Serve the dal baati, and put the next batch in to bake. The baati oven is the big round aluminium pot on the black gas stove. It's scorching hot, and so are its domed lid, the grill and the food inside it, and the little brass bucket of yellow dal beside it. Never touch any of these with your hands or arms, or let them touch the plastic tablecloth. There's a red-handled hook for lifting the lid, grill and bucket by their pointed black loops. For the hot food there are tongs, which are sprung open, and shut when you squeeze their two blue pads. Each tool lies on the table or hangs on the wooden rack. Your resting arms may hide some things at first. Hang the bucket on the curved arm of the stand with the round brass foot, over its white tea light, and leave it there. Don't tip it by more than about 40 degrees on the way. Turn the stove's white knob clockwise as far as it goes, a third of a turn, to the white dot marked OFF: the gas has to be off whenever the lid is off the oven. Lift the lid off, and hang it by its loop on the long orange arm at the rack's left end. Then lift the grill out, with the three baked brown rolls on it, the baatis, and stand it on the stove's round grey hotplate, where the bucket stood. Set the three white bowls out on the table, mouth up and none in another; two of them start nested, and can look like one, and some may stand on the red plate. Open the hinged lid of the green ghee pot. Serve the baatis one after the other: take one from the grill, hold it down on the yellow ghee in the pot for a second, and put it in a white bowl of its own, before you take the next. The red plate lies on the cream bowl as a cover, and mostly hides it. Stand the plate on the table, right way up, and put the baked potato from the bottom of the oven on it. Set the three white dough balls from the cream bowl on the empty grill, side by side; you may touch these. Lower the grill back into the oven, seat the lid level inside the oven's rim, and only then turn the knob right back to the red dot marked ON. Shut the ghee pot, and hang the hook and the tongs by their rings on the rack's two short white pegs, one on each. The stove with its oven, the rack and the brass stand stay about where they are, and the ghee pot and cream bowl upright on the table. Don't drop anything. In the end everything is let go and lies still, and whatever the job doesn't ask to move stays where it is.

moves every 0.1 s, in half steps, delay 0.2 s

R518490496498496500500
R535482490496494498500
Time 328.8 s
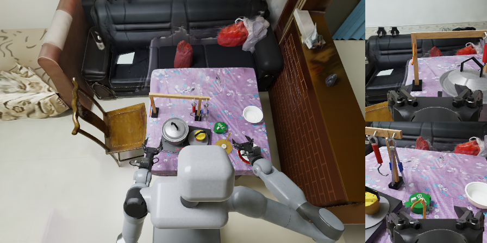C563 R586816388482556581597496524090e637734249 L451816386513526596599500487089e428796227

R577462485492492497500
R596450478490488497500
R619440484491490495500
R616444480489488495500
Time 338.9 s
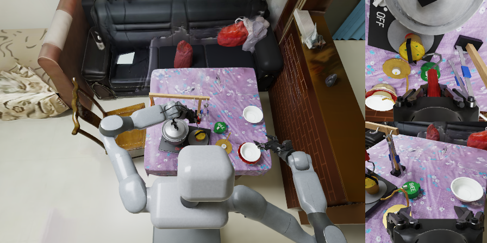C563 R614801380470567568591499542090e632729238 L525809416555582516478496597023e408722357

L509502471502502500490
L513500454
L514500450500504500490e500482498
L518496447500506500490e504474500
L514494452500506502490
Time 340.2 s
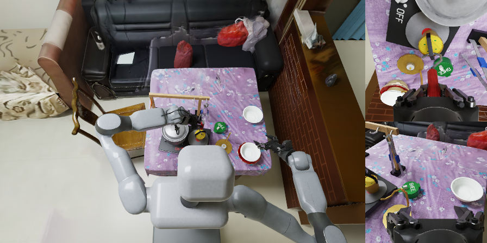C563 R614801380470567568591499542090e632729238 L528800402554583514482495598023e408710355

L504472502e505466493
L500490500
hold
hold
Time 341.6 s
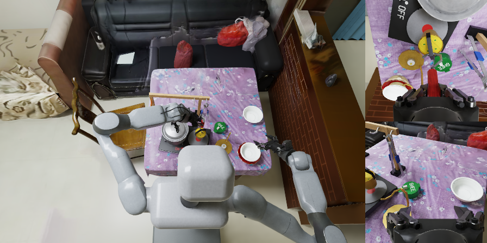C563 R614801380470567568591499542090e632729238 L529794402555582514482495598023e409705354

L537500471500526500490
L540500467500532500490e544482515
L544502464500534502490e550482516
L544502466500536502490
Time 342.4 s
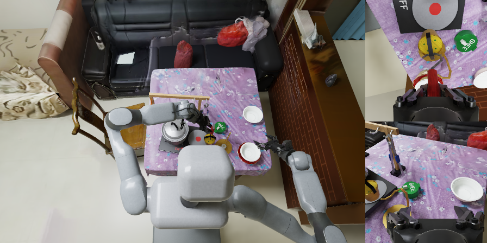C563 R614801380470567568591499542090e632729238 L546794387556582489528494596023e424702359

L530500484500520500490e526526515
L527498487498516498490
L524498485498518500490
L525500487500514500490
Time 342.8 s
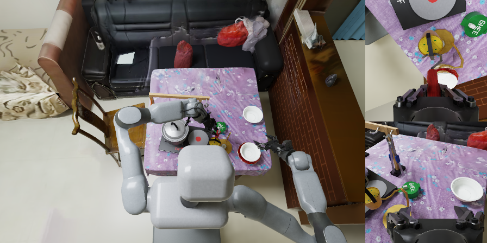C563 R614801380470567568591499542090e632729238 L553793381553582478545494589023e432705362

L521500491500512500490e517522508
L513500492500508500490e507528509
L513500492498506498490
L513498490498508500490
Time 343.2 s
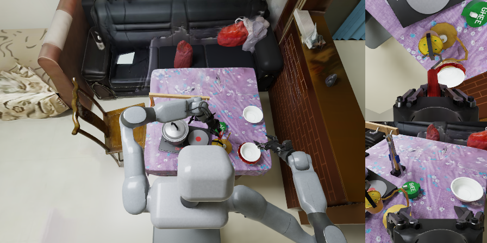C563 R614801380470567568591499542090e632729238 L557794379550582474554494584023e437707364

L513500492500510500490
L515500492500510500490e515522506
L510502497e507528507
L508500497
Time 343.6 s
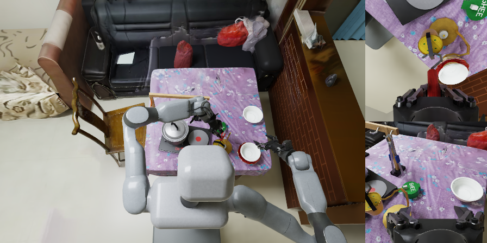C563 R614801380470567568591499542090e632729238 L559793377548583470559494580023e439709364

hold
hold
hold
hold
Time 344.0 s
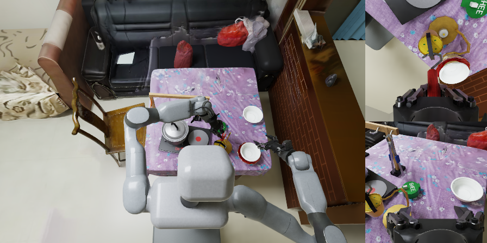C563 R614801380470567568591499542090e632729238 L560794377548582470560495580023e441712365

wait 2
L516500500
L530500500
L541500503500502498490
L541500507e533532506
L535500522e531536506
L530498531
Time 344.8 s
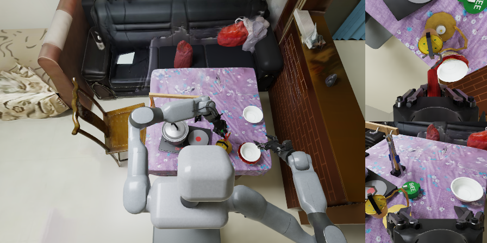C563 R614801380470567568591499542090e632729238 L567794377548582469560494579023e446715366

L519502540
L511508539
L508512531
L509512523e502592498
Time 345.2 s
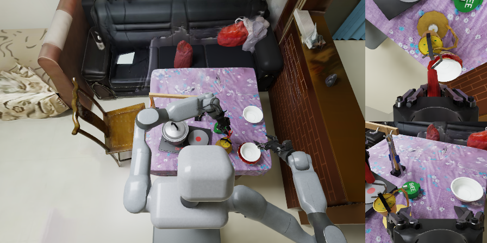C563 R614801380470567568591499542090e632729238 L570795384547583470561494579023e451724367

L505514511
L502518504
L500524500
L500528500
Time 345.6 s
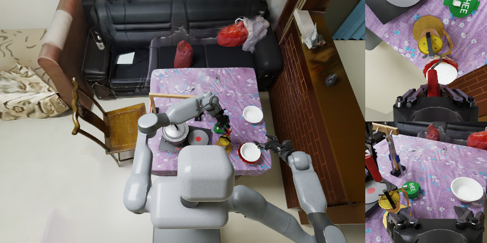C563 R614801380470567568591499542090e632729238 L571798387549582469560494580023e451737367

L500532502498498500490
L500534504
L501526510500486502490
L504516514500474502490e476498501
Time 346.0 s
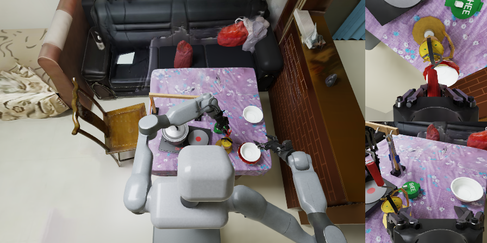C563 R614801380470567568591499542090e632729238 L571804387550581469559494581023e450741366

L502510514500468500490e466498500
L498514516500466502490
L500512516500474500490
L504508514500484500490
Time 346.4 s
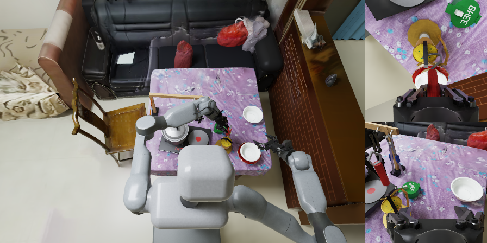C563 R614801380470567568591499542090e632729238 L571806393555582482538495592023e447743366

L502504514500488500490
L501502512500494500490
L501504512
L502504514
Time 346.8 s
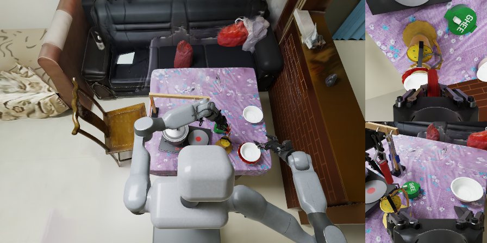C563 R614801380470567568591499542090e632729238 L572807396557581487529494595023e445744366

L500502514e510482503
L500502516e510480503
L498506514
L498506504
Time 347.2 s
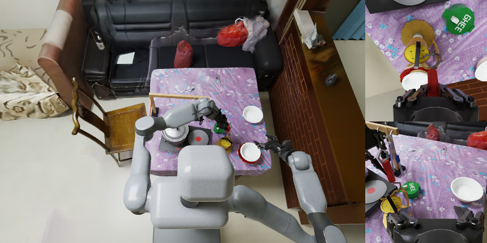C563 R614801380470567568591499542090e632729238 L573806399557581487529494595023e446743366

L498506498
L498504496
L498504498
L498504498
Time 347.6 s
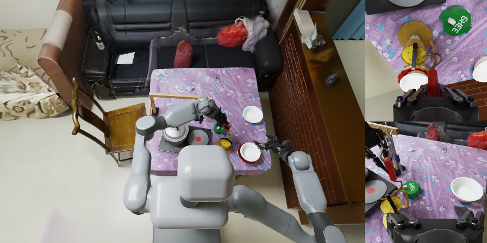C563 R614801380470567568591499542090e632729238 L573807399557581487529494595023e447742366

L498504498
L498504498
L498504498
L498504498
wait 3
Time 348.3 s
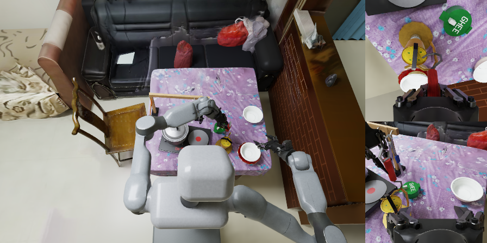C563 R614801380470567568591499542090e632729238 L572807399557581487530495595023e445741366

hold
L481496510
L460490521500502500490
L428482539500506500490
L407478548500508500490
L386476554502506502490
L379474549502506502490
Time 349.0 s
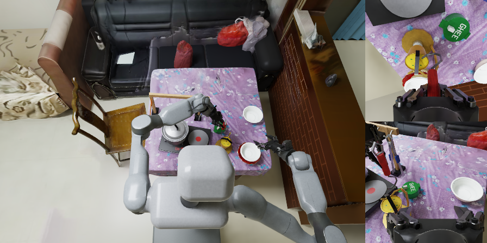C563 R614801380470567568591499542090e632729238 L557803406556581484535495594023e437738365

L378472539500508500490
L377474531500508500490
L375476531502508500490
L375474529502508500490
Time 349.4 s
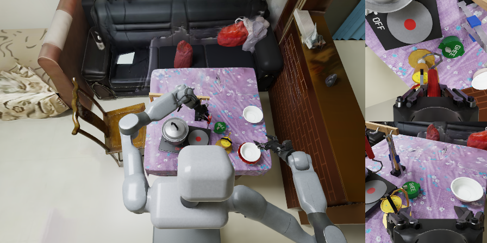C563 R614801380470567568591499542090e632729238 L535799412555581480540495592023e425734363

L374476527500508502490e447462482
L372478528500508502490e455460481
L376480527502508502490
L382482526500506500490
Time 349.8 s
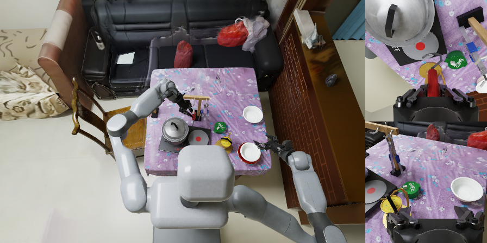C563 R614801380470567568591499542090e632729238 L509793416553581476547495588023e414729360

L412486519
L438490518502502500490e487472494
L471494508e498474498
L487500506
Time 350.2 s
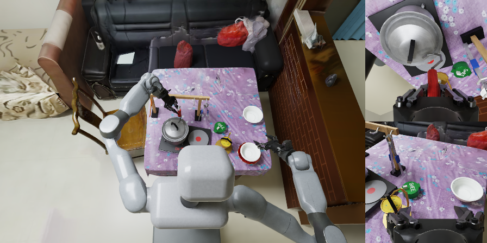C563 R614801380470567568591499542090e632729238 L491790419553581474551494586023e409726357

hold
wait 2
Re503470506
Re504442514
R502506496e504430520
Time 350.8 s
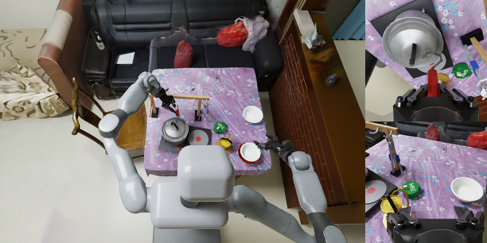C563 R614800380470566569591498541090e632725239 L489790420552581474551494586023e408724357

R501510492e503428522
R501510492e501428526
R501510494e500428530
R501510492e496430533
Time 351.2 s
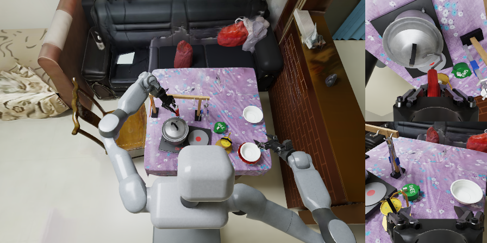C563 R614799380470565569591498541090e633714243 L489790420552581474551494586023e408724357

R503510492e494432535
R505510491e492432537
R505508491e491434539
R505508491e489436542
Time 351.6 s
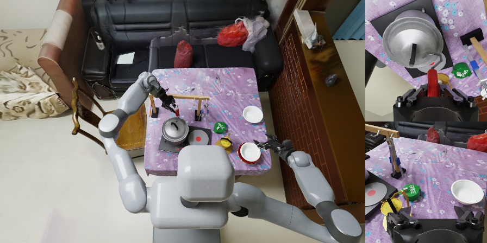C563 R613799381469565569591499542090e632699251 L489790420552581474551494586023e408724357

R505508493e485438546
R505508493e484442548
R505510491e482444551
R507508493e480446553
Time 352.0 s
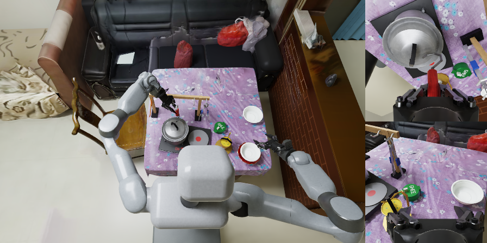C563 R613800381469565569591499542090e629688260 L489790420552581474551494586023e408724357

R505508493e478448555
R505508491
R505506493
hold
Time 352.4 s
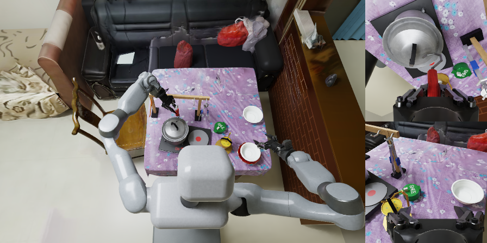C563 R614800380469566568591499542090e627681267 L489790420552581474551494586023e408724357

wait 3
R500502498e500500498
R492506497502496500500e506508497
R477514495502492502500e513520494
R461522495502488504500e519534492
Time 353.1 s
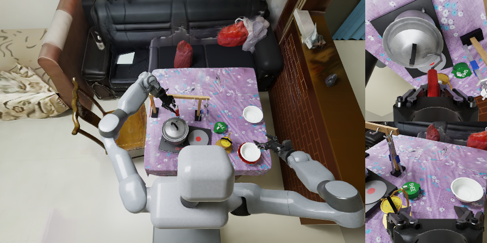C563 R613801379469566568590498543090e628682268 L489790420552581474551494586023e408724357

R447526494505484505500e525544491
R431532492505480507500e529556492
R414534492507474507500e534566494
R399534494509470507500e536576500
